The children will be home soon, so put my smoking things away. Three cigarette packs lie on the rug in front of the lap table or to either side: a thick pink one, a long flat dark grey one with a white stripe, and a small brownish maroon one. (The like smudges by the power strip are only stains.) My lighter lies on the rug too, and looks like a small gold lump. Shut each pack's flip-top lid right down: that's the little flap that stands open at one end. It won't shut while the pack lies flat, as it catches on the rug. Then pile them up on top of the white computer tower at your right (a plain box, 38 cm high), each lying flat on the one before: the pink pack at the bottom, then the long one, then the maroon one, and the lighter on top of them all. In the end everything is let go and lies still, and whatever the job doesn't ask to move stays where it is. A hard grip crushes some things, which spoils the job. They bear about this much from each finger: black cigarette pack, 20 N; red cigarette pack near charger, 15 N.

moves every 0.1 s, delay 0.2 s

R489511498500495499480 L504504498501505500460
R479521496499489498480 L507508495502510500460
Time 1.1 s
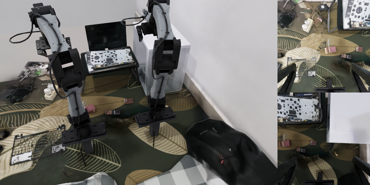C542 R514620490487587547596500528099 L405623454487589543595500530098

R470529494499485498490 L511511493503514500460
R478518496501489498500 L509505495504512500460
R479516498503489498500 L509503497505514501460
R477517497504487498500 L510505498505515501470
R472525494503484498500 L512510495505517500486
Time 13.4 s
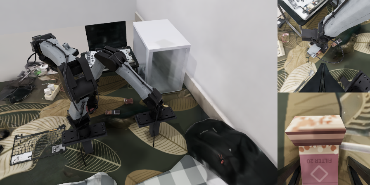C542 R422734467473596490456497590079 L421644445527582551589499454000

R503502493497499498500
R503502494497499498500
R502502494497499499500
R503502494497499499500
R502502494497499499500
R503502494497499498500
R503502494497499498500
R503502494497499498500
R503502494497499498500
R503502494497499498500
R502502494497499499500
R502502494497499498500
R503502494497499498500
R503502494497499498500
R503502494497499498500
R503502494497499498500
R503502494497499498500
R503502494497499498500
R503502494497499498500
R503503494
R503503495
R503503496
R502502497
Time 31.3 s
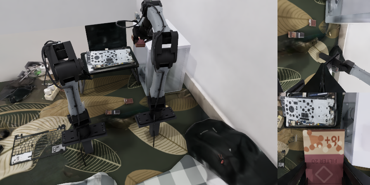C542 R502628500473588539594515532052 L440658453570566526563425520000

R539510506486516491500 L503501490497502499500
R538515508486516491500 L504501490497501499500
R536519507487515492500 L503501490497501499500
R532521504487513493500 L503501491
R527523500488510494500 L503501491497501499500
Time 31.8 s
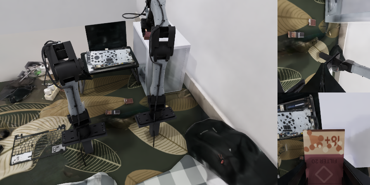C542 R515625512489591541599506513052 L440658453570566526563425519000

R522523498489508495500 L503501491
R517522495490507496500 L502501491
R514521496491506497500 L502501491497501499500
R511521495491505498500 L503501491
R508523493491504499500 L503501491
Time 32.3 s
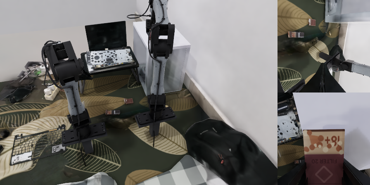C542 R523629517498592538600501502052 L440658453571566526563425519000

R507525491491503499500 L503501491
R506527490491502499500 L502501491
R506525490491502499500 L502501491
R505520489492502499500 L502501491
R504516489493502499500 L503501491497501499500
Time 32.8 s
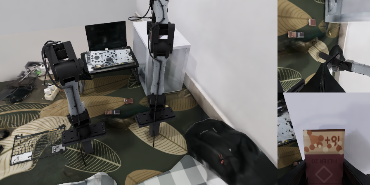C542 R525633518500593537600501499052 L440658453571566526563425519000

R504515487492502499500 L503501491
R504514486492502499500 L503501492
R504513485492502499500 L502501493
R504514485492502499500 L502501493
R503514485492501499500 L501501494
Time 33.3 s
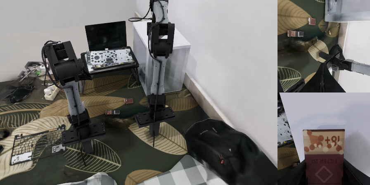C542 R525634519500593537600500499052 L441658452571566525563425519000

R503513485492501499500 L501501495
R503513485492501499500 L501501495
R503512485492501499500 L501501496
R503512485492501499500 L501501496
R503512485492501499500 L501501496
R503512485492501499500 L501501496
R503512485492501499500 L501501496
R503511485492501500500 L501500496
R502509487494501500500 L500500497
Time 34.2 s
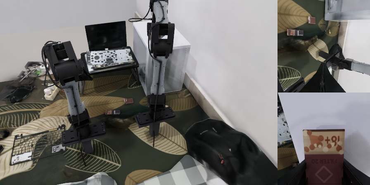C542 R525635519501593537600500499052 L441658451571566524563425520000

R502504491496501500500
R500502494
R500500495
R500500495
R500500496
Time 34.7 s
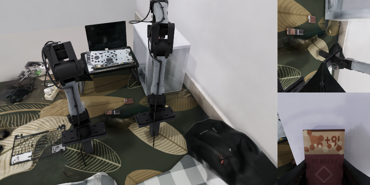C542 R526637517501595532600499498052 L441658450571566523563425520000

R500500496
R500500496
R500500496
R500500496
R500500496
R500500497
R500499498
R500499498
hold
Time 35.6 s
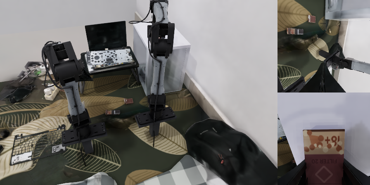C542 R526637516501595531600499498052 L441658450572566523563425520000

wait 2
R500501499
R500502499
R500502499500500500525
R500501500501500500525
R500499501502500500514
R500499502
R500495503
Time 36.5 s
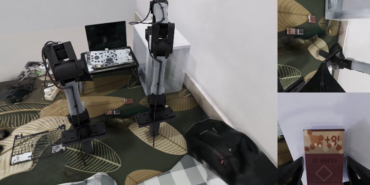C542 R526639515501596529600499498076 L441658450571566523563425520000

R500492503503500500500
R500483503505500500500
R500475504506500500500
R498465502507499500500
R496462500507498499500
R485470493505494499495
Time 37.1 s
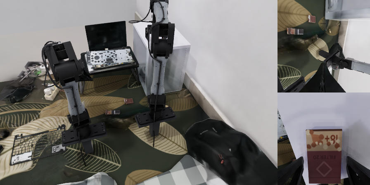C542 R526635516501595533600499498076 L441658450571566523563425520000

R476479487503491498495
R465492481501486498495
R460496478502483498495
R465501479501484497495
R466507484501483497495
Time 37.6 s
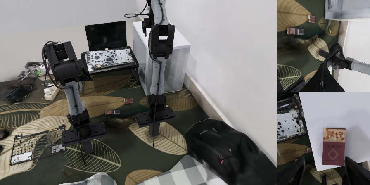C542 R519625512499592538600498506070 L441658450571566523563425520000

R465512488502483497495
R465516488502482497495
R465518490502482497500
R466519492503481498500
R467521493503482498500
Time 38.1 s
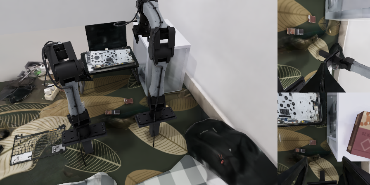C542 R505630501494594535596496526062 L441658450571566523563425520000

R468526494503482498500
R468527495503482499500
R469529496503482499500
R477517501503486500500
R477518501503486501500
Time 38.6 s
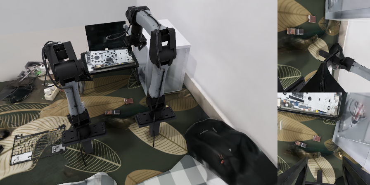C542 R494642494491595530588494546061 L441658450571566523563425520000

R476522500503485501500
R472533494501483500500
R477524497501486500500
R477522498502486502500
R476525498502485502500
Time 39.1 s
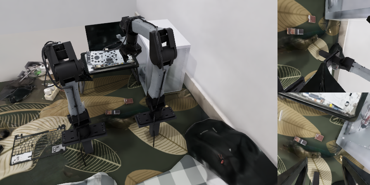C542 R488654490489596527580492560061 L441658450571566523563425520000

R473536493500483501500
R477525495500486502500
R476526497500486503500
R475531496500485503500
R473541490498482501500
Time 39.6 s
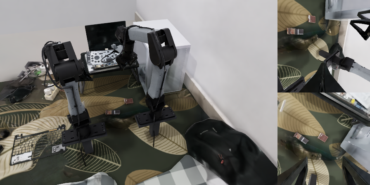C542 R482664487487596524570492571061 L441658450571566523563425520000

R478533492498485501500
R477531494499485502500
R477532494499484503500
R474540489498481503500
R479532490498484502500
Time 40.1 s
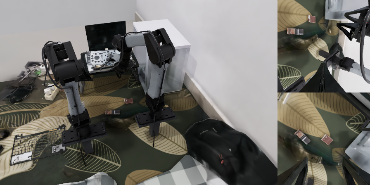C542 R477675483484597520559493580061 L441658450571566523563425520000

R479532490499484503500
R477533490500483504500
R476541486499480503500
R477545483498478503500
R477544483498478504500
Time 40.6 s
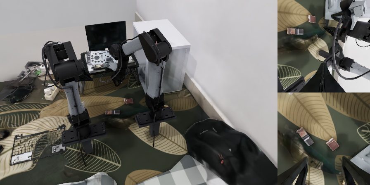C542 R472688478481597515545495589061 L441658450571566523563425520000

R477542484499478505500
R478541483499478506500
R479541481500478506500
R481538482500479506500
R483527486500483505500
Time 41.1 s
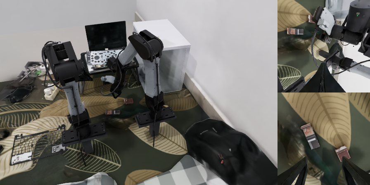C542 R468705471479597507523498597061 L441658450571566523563425520000

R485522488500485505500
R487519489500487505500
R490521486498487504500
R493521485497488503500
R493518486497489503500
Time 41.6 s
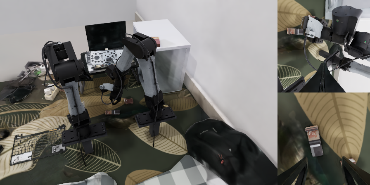C542 R465714467475597505508497600061 L441658450571566523563425520000

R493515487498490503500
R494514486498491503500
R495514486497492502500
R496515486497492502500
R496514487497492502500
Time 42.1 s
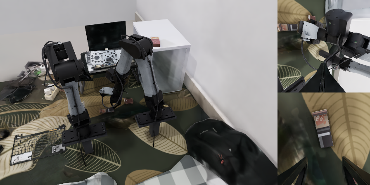C542 R464719465473596503500497600061 L441658450571566523563425520000

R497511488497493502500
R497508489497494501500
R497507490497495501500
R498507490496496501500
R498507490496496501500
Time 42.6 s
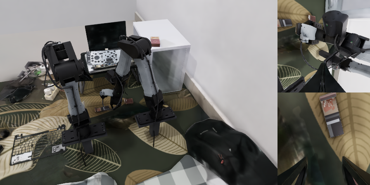C542 R464721464472596502496497600061 L441658450571566523563425520000

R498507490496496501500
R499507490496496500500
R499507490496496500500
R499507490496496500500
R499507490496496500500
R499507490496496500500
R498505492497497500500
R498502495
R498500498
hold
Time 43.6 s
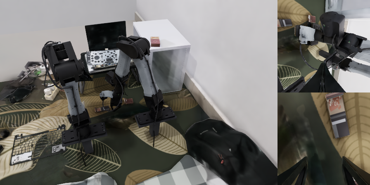C542 R464722461472596499494500600061 L441658450571566523563425520000

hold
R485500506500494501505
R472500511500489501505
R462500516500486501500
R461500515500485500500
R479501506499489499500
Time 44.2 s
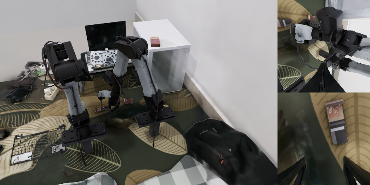C542 R458723464471596497487499599066 L441658450571566523563425520000

R487507501498490497500
R492512499497491496500
R492511500497493497500
R493512501498495498500
R496513500499496499500
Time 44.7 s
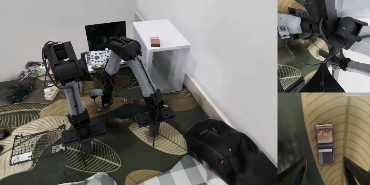C542 R447725468471595494474498596066 L441658450571566523563425520000

R497514500499497499500
R497513499
R497510500
R495508502
R495507503
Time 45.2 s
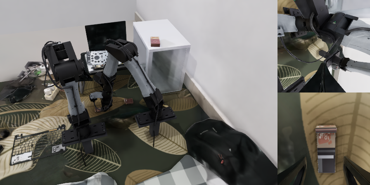C542 R446730468474596491470501595066 L441658450571566523563425520000

R495507503
R496507503
R496506502
R496504502
R496502502
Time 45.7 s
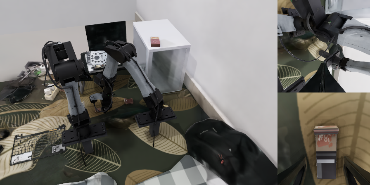C542 R446733468473596491469500595066 L441658450571566523563425520000

R497501502
R497501502
R497501502
R497501501
R497501501
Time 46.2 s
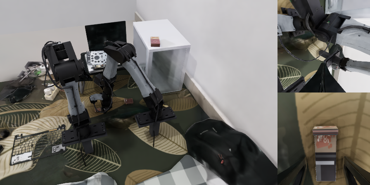C542 R446734468473596491469500595066 L441658450571566523563425520000

R498501501
R498501501
R498501501
R498501501
R498501501
R498500501
R498500501
R498500501
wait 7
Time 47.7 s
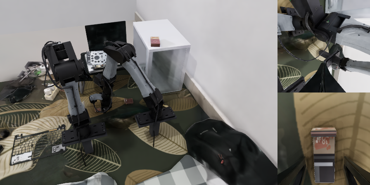C542 R445734468472596491469500595066 L441658450571566523563425520000

R500500500500500500465
R500500500500500500465
R500500500500500500482
hold
hold
hold
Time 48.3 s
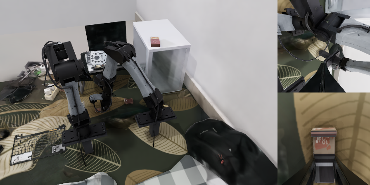C542 R445734468472596491469500595034 L441658450571566523563425520000

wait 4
R502485501499502500495 L500500500500500500507
R505470501498503501507
R505466502498504501500
R508455503497507503500
R514452503496511503500
R520456501494512502500
R523456500492515502500
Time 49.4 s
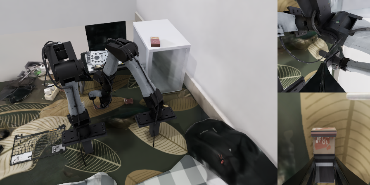C542 R445726469470595491471500596034 L441658450571566523563425520000

R524456498491516503500
R526455496490518504500
R527454496490518504500
R526454496490518504500
R526455496490518504500
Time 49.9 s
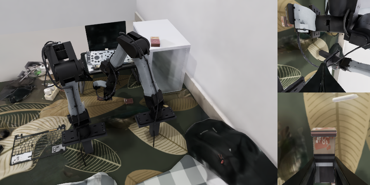C542 R452710470464593490487506599034 L441658450571566523563425520000

R527456495489518504500
R528456494488519504500
R528457494488518504500
R528457492488518504500 L501500501
R527457492488518504500 L501499501
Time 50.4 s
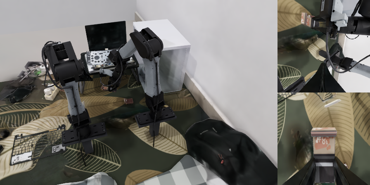C542 R460693473456589490507514599034 L441658450571566523563425520000

R524460492489516504500 L502499501500499501500
R521457492490517505500 L507496504499497503540
R519453492491517506500 L512494508499495505540
R513462493493513505500 L511494507499495504538
R510465492494512504500 L516491510498492506517
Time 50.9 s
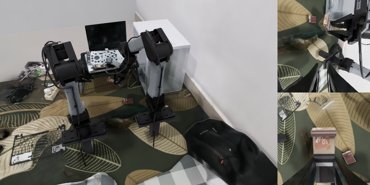C542 R469679472450586490526526593034 L442658451571567523563426522029

R509468490493512503500 L520490513496489508509
R509469489494513503500 L527488518496487510500
R508468491495512504500 L526487522497485511500
R505476493497509503500 L513491521498485508500
R504481494497508503500 L508491525499485508500
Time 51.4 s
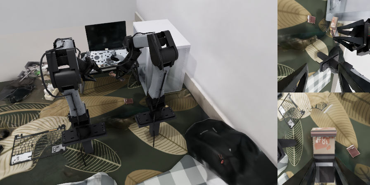C542 R473668470446584492537533587034 L452654453564573523568432528056

R504484495498507502500 L506489526501487507500
R503484496499506502500 L507487525503489506500
R503485497499505503500 L507489524503491505500
R503486499500504503500 L504491523503492504500
R502487499500504503500 L504492522503494504500
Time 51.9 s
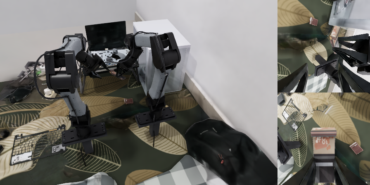C542 R474665468445583492542536583034 L458653457555580525569440540056

R502487500501504502500 L503492520504495503500
R501487500502503502500 L503492519504496503500
R501487500502503502500 L504491519505496503500
R501488500502503502500 L504491518505497502500
R501489501502503502500 L504491517505498502500
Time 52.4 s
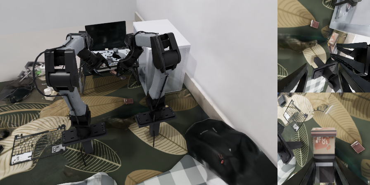C542 R474664468444583491544538582034 L459653461551582526568443546056

R501489501502502502500 L503491517505498502500
R501489501502502502500 L503491516505498502500
R501489501502502502500 L502492514506499501500
R501489501502502502500 L501492512506499501500
R501490500502502502500 L501492512506499501500
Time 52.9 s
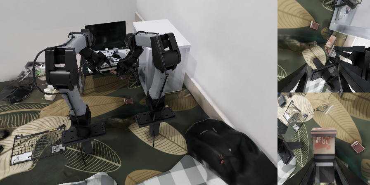C542 R474664468444583492544538581034 L460652463550583527568444547056

R501490501502502502500 L501492511505499501500
R501490501502502502500 L501492511505499501500
R501490500502502502500 L501492511505499501500
R501490501502502502500 L501492511505499501500
R501490501502502502500 L501492511506500501500
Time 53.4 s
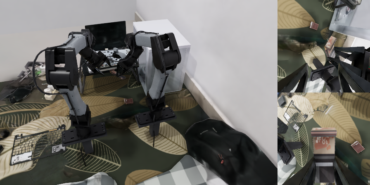C542 R474664468444583492544538581034 L460652463549583527568444547056

R501490500502502502500 L501492511506500501500
R501490501502502502500 L501492511506500501500
R501490501502502502500 L501492511505500501500
R501490501502502502500 L501492511506500501500
R501490501502502502500 L501492511506500501500
R501490500502502502500 L501492511505500501500
R501491500502502502500 L501492511506500501500
R501493500 L501492511506500501500
R501496501 L501493511505500501500
R501497501 L501493511505500501500
R501497501 L501492511506500501500
R501497501 L501492511506500501500
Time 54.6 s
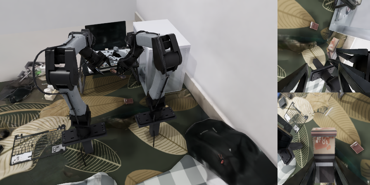C542 R474662468443582493544537582034 L460652463549583527568444547056

R501497501 L501492511506500501500
R500497501 L501492511506500501500
R500497500 L501492511506500501500
R500497500 L501493509505500501500
R500497500 L501494507504500501500
R500497500 L500497504
R500497500 L500498502
